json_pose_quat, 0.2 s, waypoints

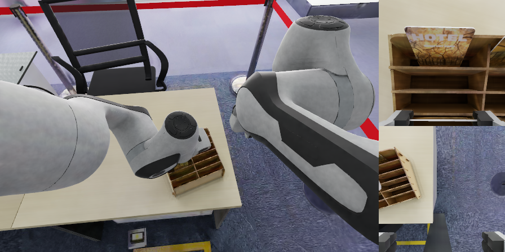R 332 -256 311, 0 -2 -100, 0 -100 2, 78. L 373 -21 127, 22 5 -97, 30 -95 2, 53. Camera 57 -37 739, 59 -4 -81, -9 -100 -1
{"right": {"position": [0.332, -0.256, 0.311], "rotation": [0.008, 1.000, 0.001, -0.001], "gripper": 0.078}, "left": {"position": [0.373, -0.021, 0.127], "rotation": [0.009, -0.981, -0.153, -0.115], "gripper": 0.053}}

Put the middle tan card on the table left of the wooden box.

{"left": {"position": [0.374, -0.016, 0.182], "rotation": [0.017, -0.979, -0.160, -0.125], "gripper": 0.051}}
